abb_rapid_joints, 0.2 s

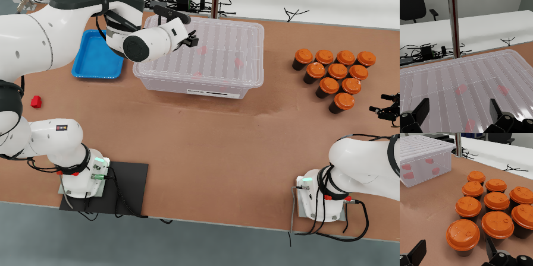R joints -29 -3 -30 -149 57 112 -143, 352 -726 191, 57 59 -57, 72 -70 0, 88. L joints 14 -15 -52 -135 72 172 -91, 481 114 359, 77 -26 -58, -32 -95 0, 89. Camera -202 -2 1038, 37 2 -93, 9 -100 1
T_ROB_R: MoveAbsJ [-28.6,-3.2,-29.8,-148.7,57.4,111.7,-143.3], vmax, fine, tool0;
T_ROB_R: g_MoveTo 88.4;
T_ROB_L: MoveAbsJ [13.7,-14.6,-52.2,-135.0,71.6,171.7,-90.8], vmax, fine, tool0;
T_ROB_L: g_MoveTo 88.8;

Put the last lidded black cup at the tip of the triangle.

T_ROB_R: MoveAbsJ [-28.4,-2.5,-29.7,-148.3,57.5,111.6,-143.4], vmax, fine, tool0;
T_ROB_R: g_MoveTo 88.9;
T_ROB_L: g_MoveTo 89.4;
